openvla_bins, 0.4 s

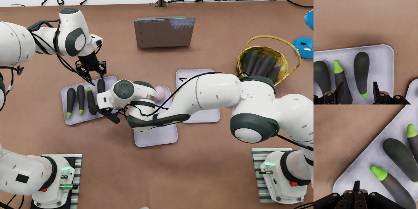R -218 7 1044, -31 17 94, -82 -55 -17, 0. L -299 -128 1020, 5 59 81, 99 -14 4, 56. Camera 1025, 0 -32 -95

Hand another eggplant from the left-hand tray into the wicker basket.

130 130 139 128 128 128 0 137 146 157 128 128 128 163
